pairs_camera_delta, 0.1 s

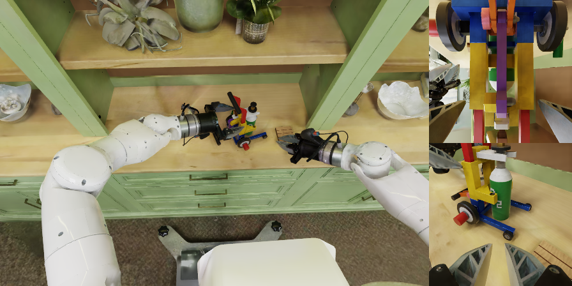R 247 -4 862, -68 -21 70, 62 -68 39, 18. L 79 -93 844, 91 -18 38, -35 -81 47, 86. Camera 809, 0 -50 -87

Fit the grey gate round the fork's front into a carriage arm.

R: position x=+0 y=+0 z=+0 rotation rx=+0.0 ry=+0.1 rz=+0.0 grip=+1 | L: position x=-12 y=+6 z=+0 rotation rx=-0.3 ry=-0.6 rz=+0.6 grip=+1
